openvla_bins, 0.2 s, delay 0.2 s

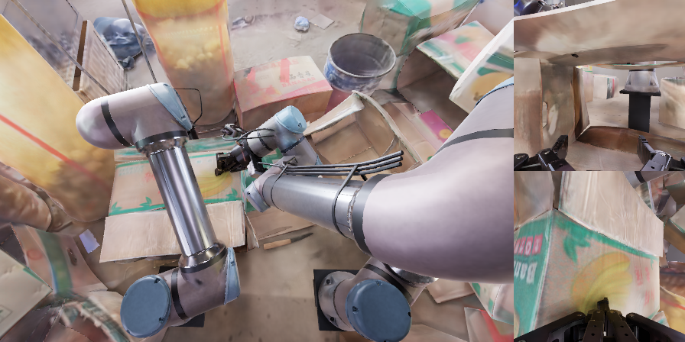R -128 1 693, -73 42 54, -66 -20 -73, 0. L -227 -10 854, 42 86 -28, -91 39 -15, 88. Camera 941, -2 -43 -90

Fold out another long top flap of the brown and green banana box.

128 128 128 128 128 128 0 127 130 131 134 127 132 255
